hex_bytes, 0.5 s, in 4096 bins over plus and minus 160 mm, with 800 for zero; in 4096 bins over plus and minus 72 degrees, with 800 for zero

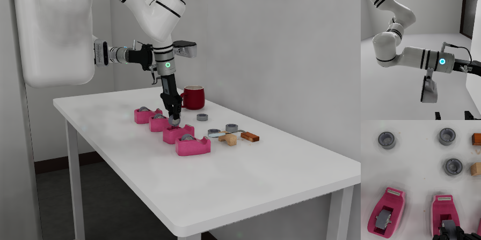R -20 353 1209, 15 98 11, 58 1 -82, 18. L -73 197 1341, 75 -4 -66, 1 100 -5, 47. Camera 440, 0 29 96, 100 0 0

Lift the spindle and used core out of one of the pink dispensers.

9147C85F0A18AB4653FFF80080080080080080042E
